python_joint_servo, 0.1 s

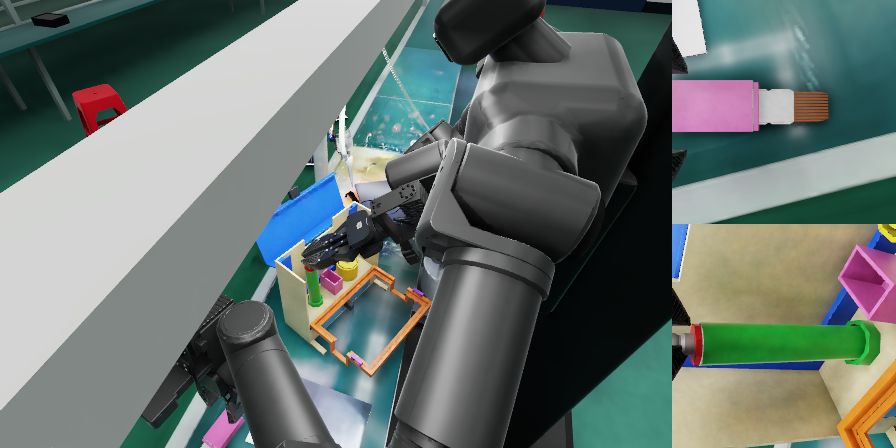R joints -22 -23 70 -135 115 -42 82, 300 104 204, 76 33 -56, -44 90 -7, 14. L joints -12 63 -37 -114 141 -31 80, 347 382 63, 2 14 -99, 99 -14 0, 50. Camera 47 545 788, 29 -67 -69, -92 -40 0
right.servo_j([-0.389, -0.400, 1.219, -2.364, 2.005, -0.740, 1.429])
right.gripper.move(0.014)
left.servo_j([-0.210, 1.092, -0.653, -1.998, 2.462, -0.542, 1.402])
left.gripper.move(0.050)

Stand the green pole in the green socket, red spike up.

right.servo_j([-0.377, -0.422, 1.219, -2.378, 2.021, -0.710, 1.409])
right.gripper.move(0.000)
